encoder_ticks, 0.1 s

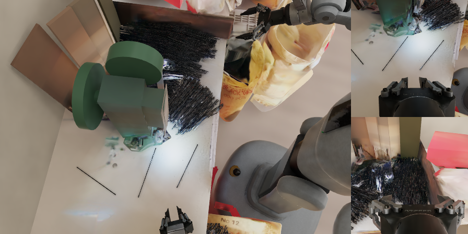R joints -108 41 54 126 47 -34 -5, 423 -340 208, 80 21 -57, 26 -97 1, 102. L joints 108 -41 -64 -119 -6 41 65, 321 340 143, 35 -39 -85, -75 -67 0, 26. Camera 312 339 1023, 16 -29 -94, -87 -48 0
816,2520,2662,3480,2582,1662,1990,102,3276,1582,1323,698,1979,2513,2786,26

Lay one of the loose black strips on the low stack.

816,2520,2662,3480,2582,1662,1990,102,3279,2045,1584,700,1577,2466,2410,26
